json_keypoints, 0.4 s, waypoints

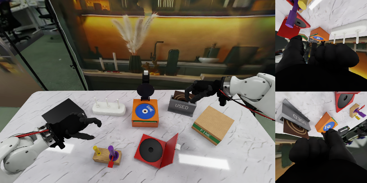R 476 -268 233, -38 80 -47, -91 -23 34, 0, tips 14 -142 183, 12 -160 185, 10 -130 121, 20 -128 110, 29 -125 98. L 350 166 184, -16 -67 -73, 96 -29 5, 40, tips -48 131 184, -46 191 185, -16 137 116, -2 136 108, 9 134 100. Camera 74 -30 702, 71 1 -71, -1 -100 -2
{"right": {"points": [521.4, -363.6, 289.0, 484.7, -265.6, 229.4, 466.6, -270.3, 236.3], "thumb": [14.3, -142.0, 182.6], "index": [12.0, -160.0, 185.0], "middle": [10.1, -129.8, 121.1], "ring": [20.1, -127.7, 110.4], "little": [28.9, -125.3, 98.1]}, "left": {"points": [368.9, 246.4, 271.3, 378.7, 157.6, 185.7, 321.3, 174.8, 182.4], "thumb": [-48.4, 130.7, 183.6], "index": [-46.1, 191.3, 184.9], "middle": [-16.1, 136.5, 116.3], "ring": [-1.9, 136.3, 108.1], "little": [9.4, 134.0, 100.3]}}

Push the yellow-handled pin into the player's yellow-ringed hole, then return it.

{"right": {"points": [521.3, -363.5, 288.8, 484.6, -265.5, 229.2, 466.4, -270.1, 236.1], "thumb": [14.1, -142.2, 182.6], "index": [11.7, -160.4, 185.3]}, "left": {"points": [335.4, 279.5, 195.2, 338.3, 180.8, 121.0, 282.0, 196.6, 120.8], "thumb": [-48.6, 130.6, 183.6], "index": [-45.6, 190.8, 184.9]}}
